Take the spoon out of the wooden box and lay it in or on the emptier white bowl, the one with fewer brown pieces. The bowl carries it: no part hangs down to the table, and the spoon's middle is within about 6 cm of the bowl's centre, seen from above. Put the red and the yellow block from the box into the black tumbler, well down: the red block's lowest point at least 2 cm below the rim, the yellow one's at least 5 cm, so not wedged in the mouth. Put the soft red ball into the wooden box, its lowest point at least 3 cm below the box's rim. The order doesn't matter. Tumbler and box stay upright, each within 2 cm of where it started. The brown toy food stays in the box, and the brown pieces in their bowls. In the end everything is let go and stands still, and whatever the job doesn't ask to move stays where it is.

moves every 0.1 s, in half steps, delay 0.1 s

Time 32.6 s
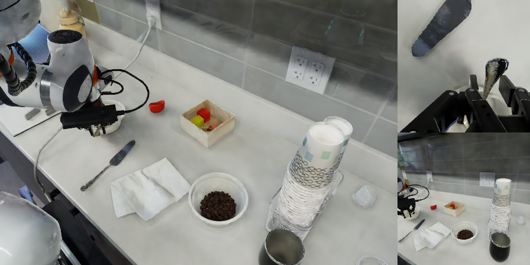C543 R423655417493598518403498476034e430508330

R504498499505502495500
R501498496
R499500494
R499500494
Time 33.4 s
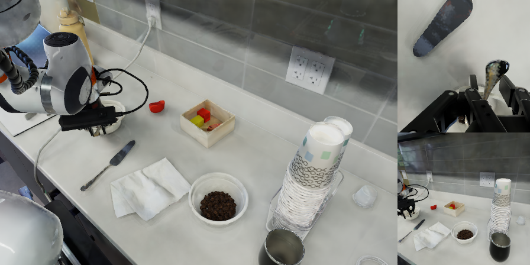C543 R424655417495598520403500477034e429507328

R502436489
R499422488
R506432492497502503500
R516446498497504503500
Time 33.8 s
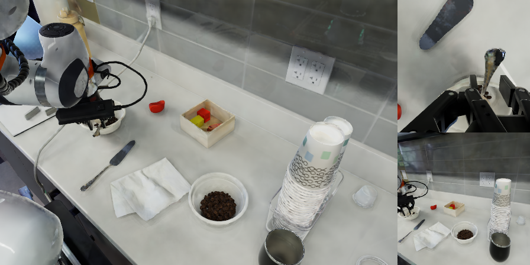C543 R424647418496598522402501479034e427505323

R525476503495518505500
R534500507493530506500
R544520513494542508500
R550532520492548508500
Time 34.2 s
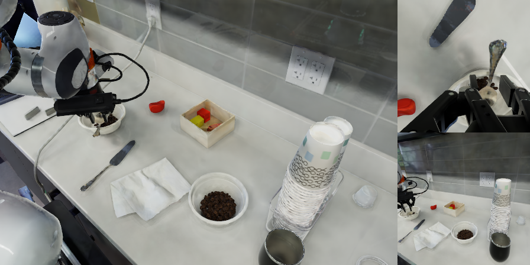C543 R429644418498598522400500491034e427504319

R562536529494548508500
R570538539494548508500
R576532546495542507500
R579526550495538507500
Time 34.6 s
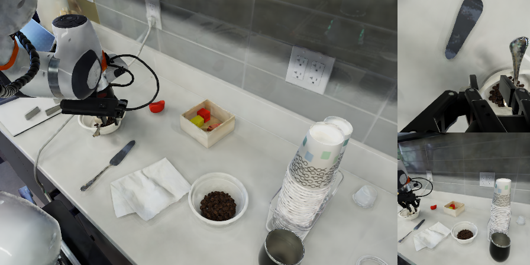C543 R438647420501598520401498515034e430505323

R568520546497536507500
R557516543495534507500
R547514535495538507500
R542512530494544508500
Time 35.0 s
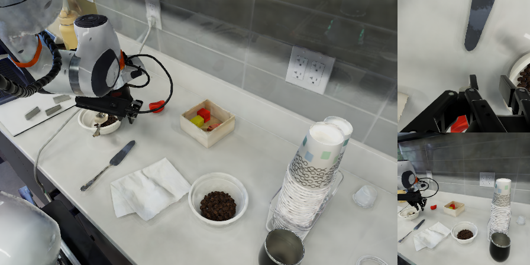C543 R447648425502598520406495533034e433507328

R541510526494548508500
R539508526492550508500
R539508526492550508500
R539508526492552508500
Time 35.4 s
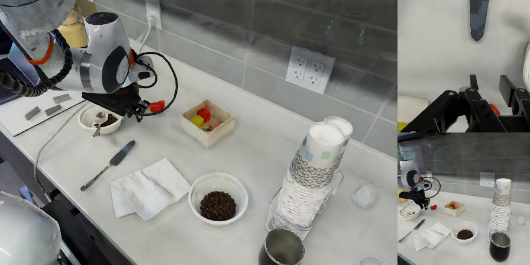C543 R453648427504598519417493556034e435508330

R541508526492552508500
R541508526492552508500
R543508527492550508500
R545508529492550508500
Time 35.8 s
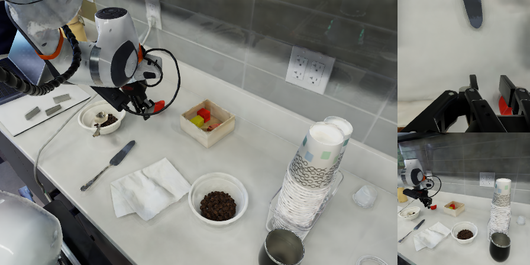C543 R459647429505598517433491574034e436509332

R547508528492552508505
R547508528492552508505
R547508528490552508505
R548508530490552508500
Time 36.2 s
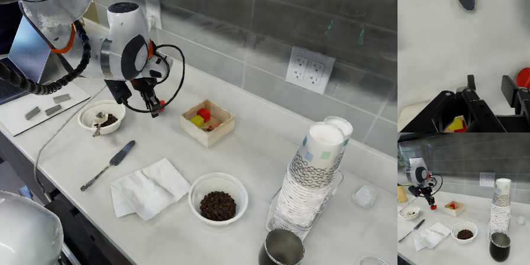C543 R467646432507599514458490590039e437511335

R550508532492552508500
R550508532492552510500
R550508532492552510500
R548508532492552512500
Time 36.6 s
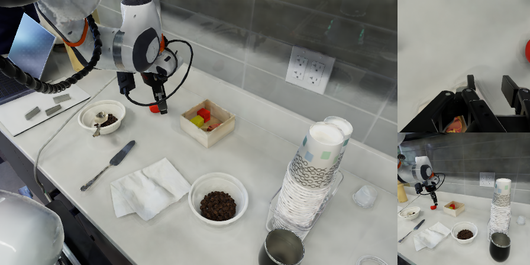C543 R476645435508599511483491598040e439513338

R547506535492552512500
R545506535492552512500
R545508535492554512500
R545508535493554514500
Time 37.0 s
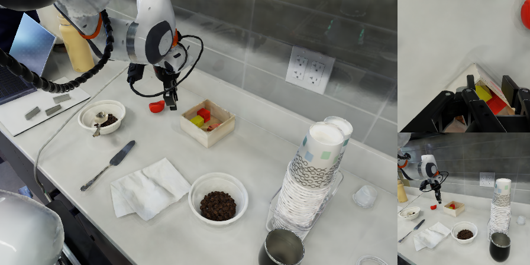C543 R483644438509599508506492599040e441515341

R543510535493554514500
R543510535493552514500
R543510537495552513500
R543510537495552513500
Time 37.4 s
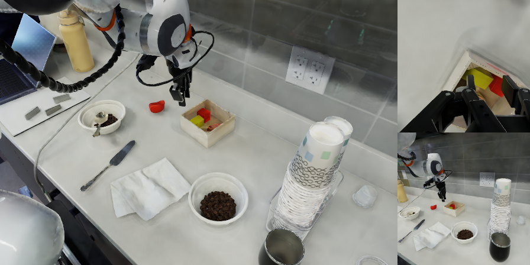C543 R493642441507600504536493593040e443518345

R539510536495550513505
R534510533495544513505
R525512531495538513500
R512514526494526512500
